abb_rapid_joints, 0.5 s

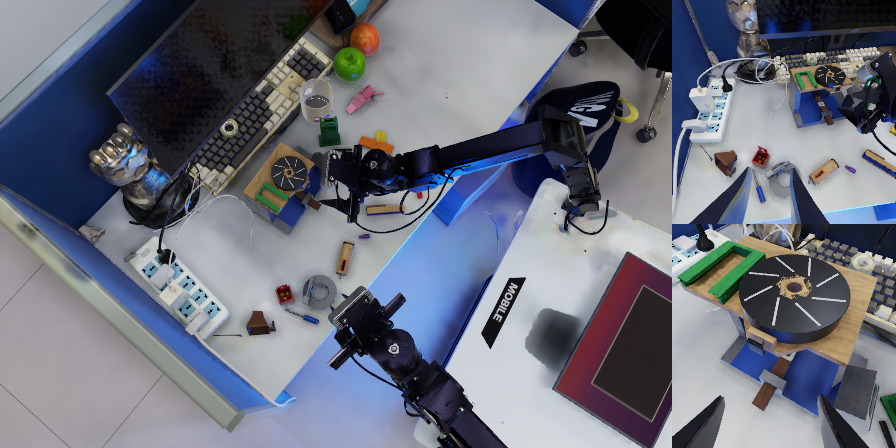R joints 32 116 82 2 7 2, 501 -17 121, 75 34 -57, 42 -91 1, 62. L joints -18 57 56 -24 -1 1, 336 208 291, 86 -26 -45, -29 -96 0, 26. Camera 269 337 1332, 14 -23 -96, -86 -50 0
T_ROB_R: MoveAbsJ [32.3,116.1,81.5,1.9,6.7,2.4], vmax, fine, tool0;
T_ROB_R: g_MoveTo 61.8;
T_ROB_L: MoveAbsJ [-17.7,57.4,56.3,-23.9,-0.5,0.7], vmax, fine, tool0;
T_ROB_L: g_MoveTo 25.8;

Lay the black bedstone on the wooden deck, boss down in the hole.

T_ROB_R: MoveAbsJ [41.4,124.7,77.5,22.4,33.2,13.9], vmax, fine, tool0;
T_ROB_R: g_MoveTo 48.4;
T_ROB_L: g_MoveTo 26.6;
